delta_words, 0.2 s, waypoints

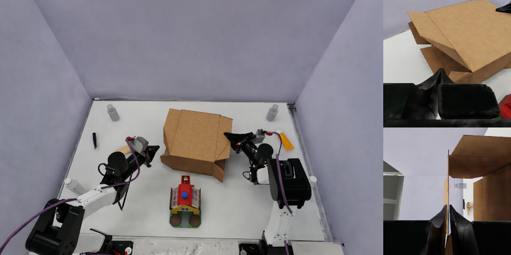R 151 834 533, -53 -3 85, -1 100 3, 3. L -152 814 459, 64 5 77, 77 0 -64, 0. Camera 980, -1 83 56, 100 1 0

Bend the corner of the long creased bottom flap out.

R left 3 down 7 near 1 tipnear 2 ccw 2 close 3 L right 3 up 9 near 1 tipaway 1 ccw 1 tipright 1 open 1
